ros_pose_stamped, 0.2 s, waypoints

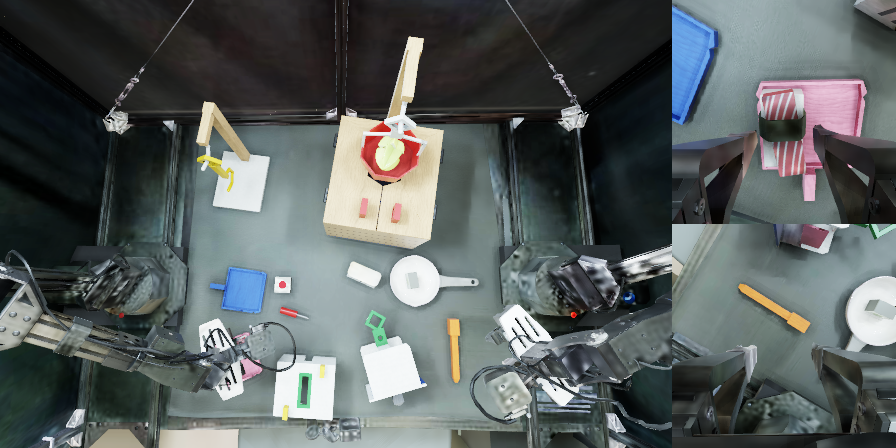R -114 -280 211, -14 22 -97, 85 53 -1, 42. L -144 246 53, 0 0 -100, -93 -37 0, 42. Camera -1 1 881, 17 2 -98, 0 -100 -2
right_pose: {position: {x: -0.1140, y: -0.2805, z: 0.2113}, orientation: {x: -0.481, y: -0.867, z: -0.061, w: 0.116}}
right_gripper: {position: 0.0417}
left_pose: {position: {x: -0.1436, y: 0.2460, z: 0.0531}, orientation: {x: -0.829, y: 0.560, z: -0.002, w: 0.001}}
left_gripper: {position: 0.0415}

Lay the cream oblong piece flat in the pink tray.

right_gripper: {position: 0.0415}
left_pose: {position: {x: -0.1388, y: 0.2376, z: 0.0770}, orientation: {x: -0.816, y: 0.578, z: -0.007, w: -0.006}}
left_gripper: {position: 0.0406}
